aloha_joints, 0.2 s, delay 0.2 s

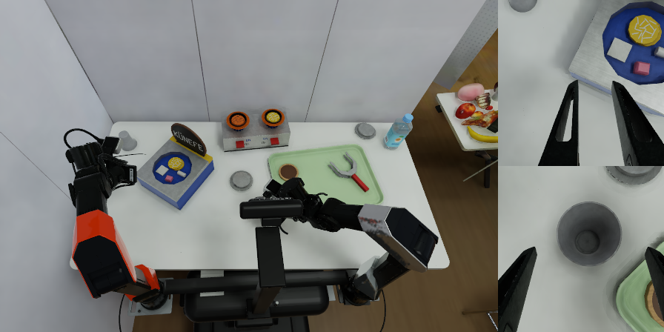R joints 54 91 -47 -2 0 -1, 220 -41 100, 42 58 -70, 80 -60 0, 84. L joints 23 79 -68 33 -23 21, 302 384 195, 70 -9 -71, -13 -99 1, 26. Camera -169 40 955, 53 -2 -85, -1 -100 1
[0.397, 1.387, -1.181, 0.581, -0.409, 0.362, 0.27, 0.934, 1.596, -0.820, -0.030, -0.003, -0.020, 0.90]

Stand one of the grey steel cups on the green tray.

[0.397, 1.387, -1.181, 0.581, -0.409, 0.362, 0.28, 0.943, 1.727, -0.825, -0.137, -0.009, -0.011, 0.88]
